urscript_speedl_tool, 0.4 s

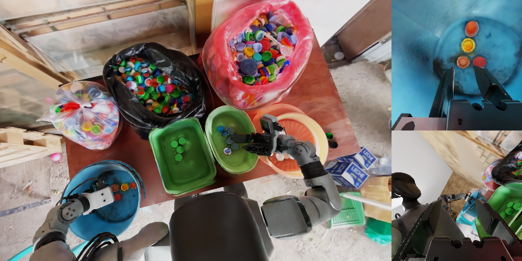R 123 504 46, -94 -34 0, -31 85 44, 60. L -321 667 -114, 25 95 19, 33 10 -94, 34. Camera 724, 0 99 16, 100 0 0

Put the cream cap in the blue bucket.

speedl(in_tool([0.001, -0.001, 0.001, 0.00, 0.00, 0.00]), a=5) # right
rq_move(68) # right
speedl(in_tool([0.036, -0.042, -0.162, 0.18, 0.42, 0.12]), a=5) # left
rq_move(69) # left
